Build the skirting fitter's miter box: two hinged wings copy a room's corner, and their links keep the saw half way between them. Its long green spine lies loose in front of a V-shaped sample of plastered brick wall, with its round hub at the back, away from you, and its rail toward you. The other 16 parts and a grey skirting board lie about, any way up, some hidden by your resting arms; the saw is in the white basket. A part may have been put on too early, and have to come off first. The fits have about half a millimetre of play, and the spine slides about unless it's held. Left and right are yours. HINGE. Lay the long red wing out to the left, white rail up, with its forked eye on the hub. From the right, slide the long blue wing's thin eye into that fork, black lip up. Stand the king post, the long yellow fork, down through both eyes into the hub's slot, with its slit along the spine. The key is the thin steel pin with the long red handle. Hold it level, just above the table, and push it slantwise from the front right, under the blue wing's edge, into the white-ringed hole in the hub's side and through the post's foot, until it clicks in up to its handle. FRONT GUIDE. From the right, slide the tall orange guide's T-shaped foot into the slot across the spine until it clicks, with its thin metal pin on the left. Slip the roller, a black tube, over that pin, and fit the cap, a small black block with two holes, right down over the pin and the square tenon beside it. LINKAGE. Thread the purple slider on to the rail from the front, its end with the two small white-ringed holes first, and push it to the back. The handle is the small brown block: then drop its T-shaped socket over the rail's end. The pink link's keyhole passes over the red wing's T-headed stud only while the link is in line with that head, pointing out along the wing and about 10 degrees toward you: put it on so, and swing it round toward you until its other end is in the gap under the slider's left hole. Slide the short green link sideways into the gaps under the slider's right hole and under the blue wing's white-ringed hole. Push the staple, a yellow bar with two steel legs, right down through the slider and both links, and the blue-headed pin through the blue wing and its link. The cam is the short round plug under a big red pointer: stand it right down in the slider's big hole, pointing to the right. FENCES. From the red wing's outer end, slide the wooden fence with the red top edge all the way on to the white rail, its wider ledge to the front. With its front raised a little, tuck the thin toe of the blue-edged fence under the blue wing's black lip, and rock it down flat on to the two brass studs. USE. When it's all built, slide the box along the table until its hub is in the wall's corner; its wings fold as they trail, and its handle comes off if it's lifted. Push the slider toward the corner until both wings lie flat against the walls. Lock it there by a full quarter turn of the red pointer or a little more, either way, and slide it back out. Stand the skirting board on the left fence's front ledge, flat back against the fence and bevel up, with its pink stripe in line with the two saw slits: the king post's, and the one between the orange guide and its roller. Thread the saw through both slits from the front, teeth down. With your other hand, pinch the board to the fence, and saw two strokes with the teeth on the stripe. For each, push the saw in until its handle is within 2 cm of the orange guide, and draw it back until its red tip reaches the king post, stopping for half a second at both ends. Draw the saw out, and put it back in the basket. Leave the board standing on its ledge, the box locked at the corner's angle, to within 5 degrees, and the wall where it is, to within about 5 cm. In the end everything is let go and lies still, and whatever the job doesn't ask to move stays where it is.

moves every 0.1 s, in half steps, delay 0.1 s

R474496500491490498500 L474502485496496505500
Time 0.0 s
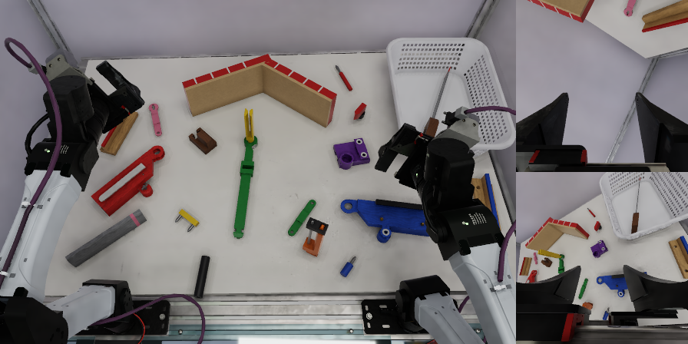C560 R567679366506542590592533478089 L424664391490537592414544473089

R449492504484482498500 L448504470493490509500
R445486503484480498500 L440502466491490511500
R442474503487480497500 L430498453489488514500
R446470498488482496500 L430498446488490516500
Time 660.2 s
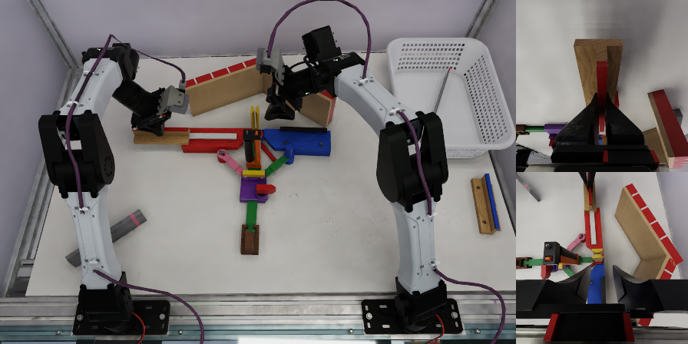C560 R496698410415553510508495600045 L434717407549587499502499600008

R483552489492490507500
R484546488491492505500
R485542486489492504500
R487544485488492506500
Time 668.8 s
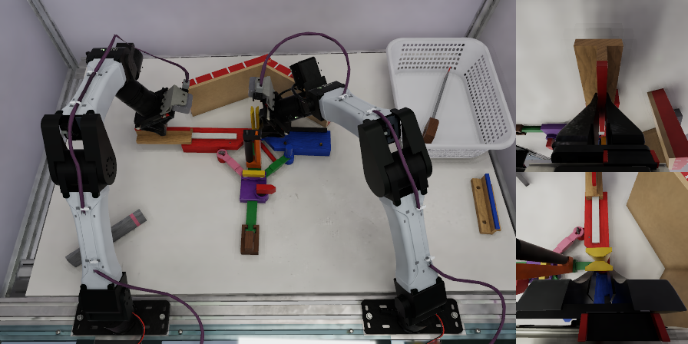C560 R491719408414551504504499600022 L436718407548588500501499600008

L579494490
L577494489
L574494489
L566494490
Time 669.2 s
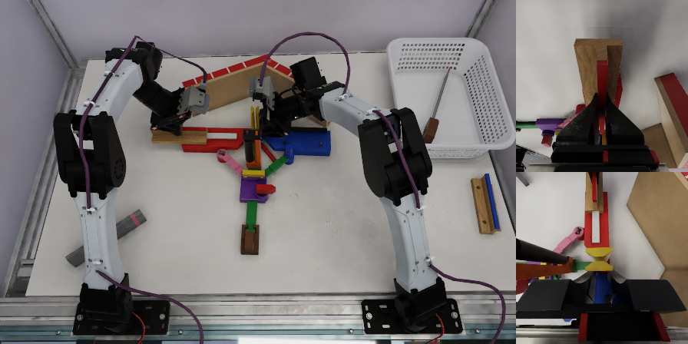C560 R491719408414551504504499600022 L446718407548588499503499600008

L560494491
L550494491
L542494492
L545494491501498496493
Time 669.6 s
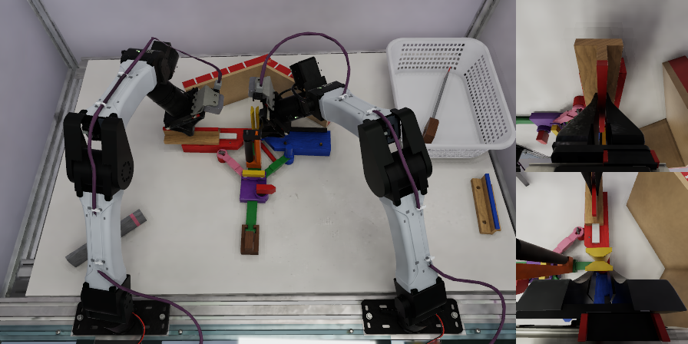C560 R491719408414551504504499600022 L453718407548588499502499600008

L550492491501500493493
L555490492501500493493
L557490491500502490493
L556490490500500490493
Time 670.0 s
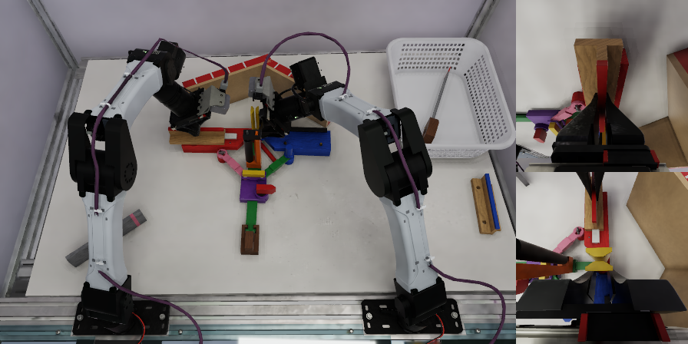C560 R491719408414551504504499600022 L457718406548588500502499600008

L553490493502500491493
L551490494500500490493
L551490494502502491493
L546490495502502491493
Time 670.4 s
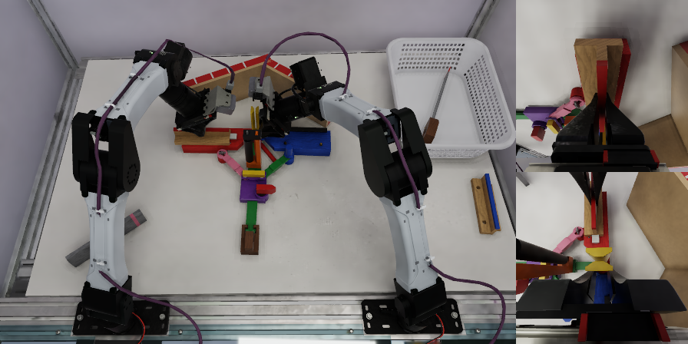C560 R491719408414551504504499600022 L460718406548588500502499600008

L545490494502502491493
L542490495502502491493
L539490495502502491493
L535492497501502493493
